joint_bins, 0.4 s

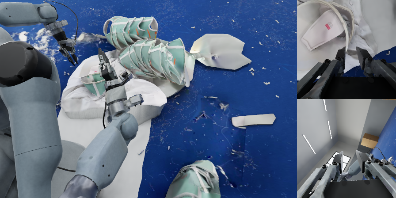R joints -127 65 58 122 100 -19 -58, 270 -272 566, 80 47 38, 47 -9 -88, 32. L joints -9 -72 68 -43 -30 6 76, 515 42 231, -32 -40 -86, -94 24 24, 24. Camera -266 -539 1053, 58 9 -81, 17 -99 1

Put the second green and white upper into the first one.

128 128 128 128 128 128 128 80 123 131 127 124 127 130 132 65
